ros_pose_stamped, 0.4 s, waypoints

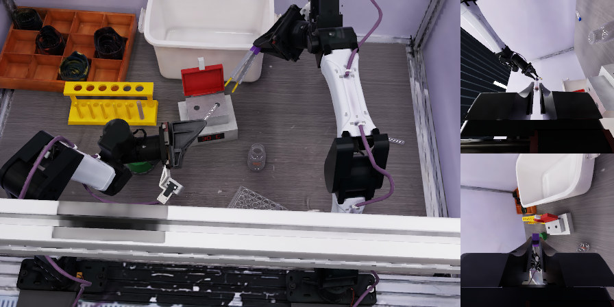R 462 -127 305, 58 60 -55, -11 -62 -78, 14. L 288 2 221, 13 -99 8, 40 -2 -91, 11. Camera -391 -88 1284, 50 2 -87, 5 -100 0
right_pose: {position: {x: 0.4619, y: -0.1266, z: 0.3049}, orientation: {x: -0.862, y: 0.181, z: -0.254, w: 0.399}}
right_gripper: {position: 0.0143}
left_pose: {position: {x: 0.2883, y: 0.0017, z: 0.2210}, orientation: {x: 0.093, y: 0.672, z: -0.708, w: 0.197}}
left_gripper: {position: 0.0110}

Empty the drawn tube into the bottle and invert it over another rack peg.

right_pose: {position: {x: 0.4609, y: -0.1267, z: 0.3028}, orientation: {x: -0.862, y: 0.182, z: -0.253, w: 0.400}}
right_gripper: {position: 0.0117}
left_pose: {position: {x: 0.2902, y: 0.0020, z: 0.2180}, orientation: {x: 0.086, y: 0.675, z: -0.706, w: 0.197}}
left_gripper: {position: 0.0091}
